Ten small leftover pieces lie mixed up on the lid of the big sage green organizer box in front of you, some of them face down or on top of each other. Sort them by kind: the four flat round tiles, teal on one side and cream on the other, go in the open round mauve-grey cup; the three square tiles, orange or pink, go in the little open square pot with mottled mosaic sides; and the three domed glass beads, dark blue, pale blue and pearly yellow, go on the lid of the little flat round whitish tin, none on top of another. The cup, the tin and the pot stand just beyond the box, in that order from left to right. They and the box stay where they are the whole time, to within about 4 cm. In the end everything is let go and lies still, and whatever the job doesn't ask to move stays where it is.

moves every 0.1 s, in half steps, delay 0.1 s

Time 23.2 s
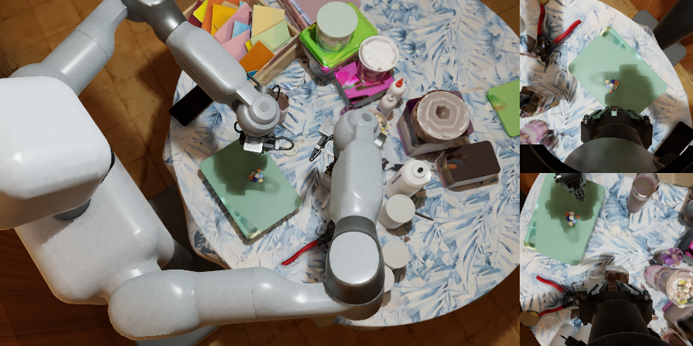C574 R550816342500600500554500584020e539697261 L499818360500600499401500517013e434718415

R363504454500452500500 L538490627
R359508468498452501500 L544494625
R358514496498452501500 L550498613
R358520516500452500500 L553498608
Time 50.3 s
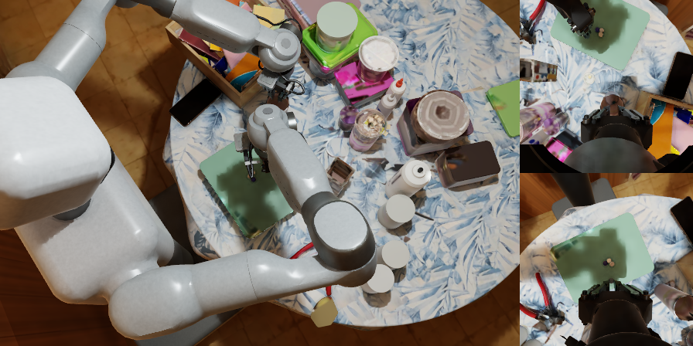C574 R507822348500600499484501599013e536698275 L510816397500600501412499548020e428712419

R602512537502544499500 L387500461500506500500
R586532565500550500500 L378504438498508501500
R556548588500550500500 L389504419497508500500
R512562594500542500500 L431510392497508500500
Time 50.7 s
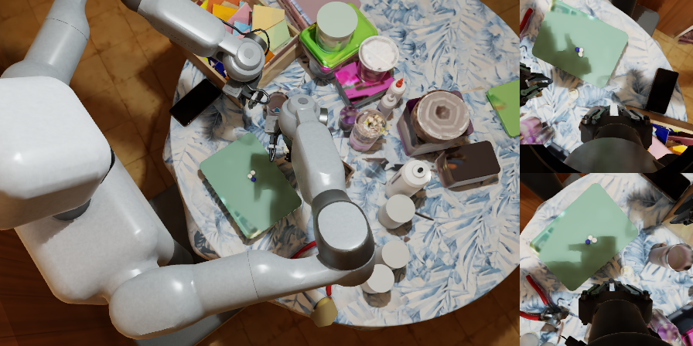C574 R525826360500600500521500598013e536704279 L486816387500600501413499550020e416711423

R491566590500538500500 L468516373498508501500
R483552559500526503500 L514522368500510500500
R484534535500514503500 L545524379500508500500
R491516515 L569524396499506498500
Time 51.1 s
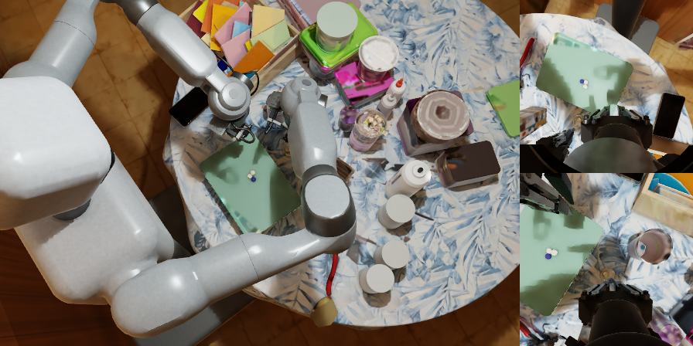C574 R525835372500600500540500592013e532714291 L486820362500600501416499554020e425714419

R493508508 L574524412
R497504502 L554518446500502500500
Re502512496 L532512470
R496502501e502512496 L514506492
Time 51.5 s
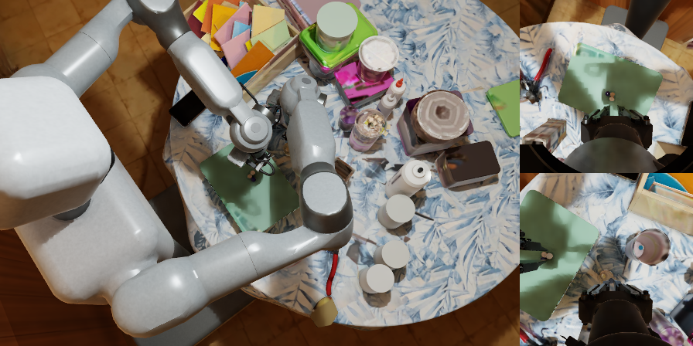C574 R524836373500600500540500591013e531715292 L496823350500600501417500556020e439719411

R496504498 L505502494
hold
hold
hold
hold
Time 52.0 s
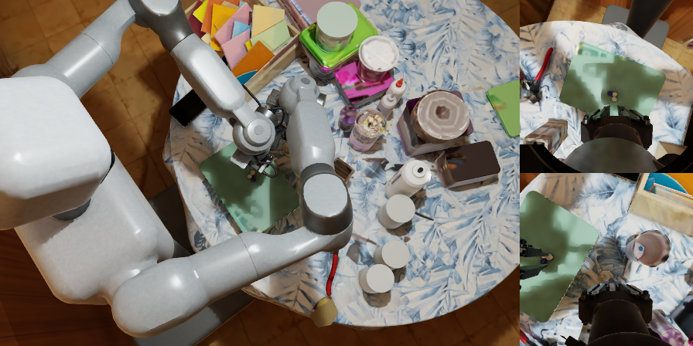C574 R524836373500600500541500591013e531716292 L497824349500600501417499556020e441719410

hold
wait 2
R499518498 L492518493
R496536495 L483538485
R496540495 L482542486
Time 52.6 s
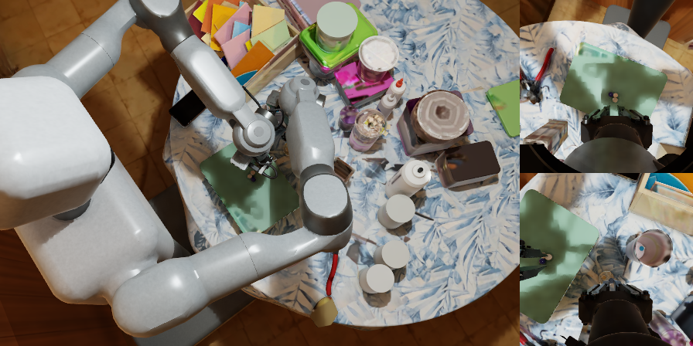C574 R524838373500600500541500591013e531717292 L497826348500600501417500555020e441720410

R498536497 L488534491
R500524500 L498520497
R500516500 L500514500
R500508503502500499514 L501508502500500500488
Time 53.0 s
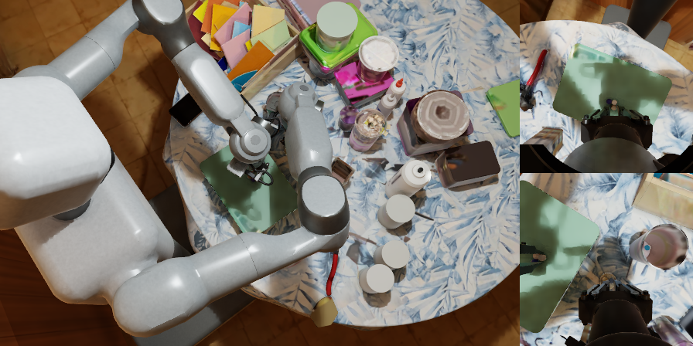C574 R523844372499600500541500591013e530721292 L495832346500600501417500556020e442724409

R500504503502500499509 L500506503500500500488
R500502500499498498506 L501502502500500500492
hold
R500492500e502504496 L501492502
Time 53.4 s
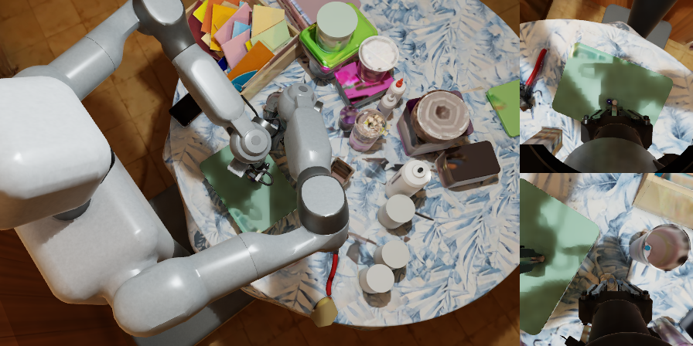C574 R523844372500600500541500591022e530721292 L495832346500600501417499555012e442724409

R500482500e504500492 L501480502
R497458502 L505456509500500500505
R501436502 L508440517
R505432506 L510448520
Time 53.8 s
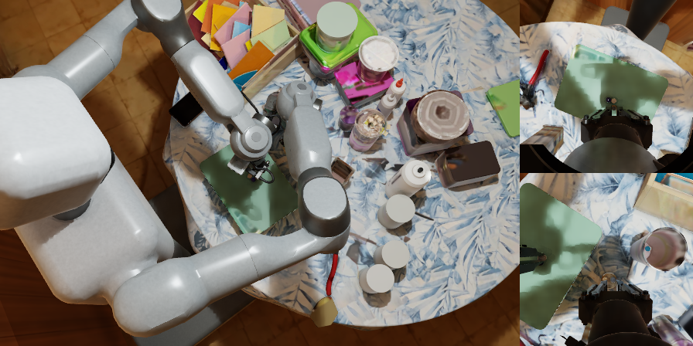C574 R523840371500600499540501592022e531720291 L495827348499600501417499555012e441722410

R504446505 L509466518
R501472502 L503486510
R501488502 L501494504e501484502
Le503486500
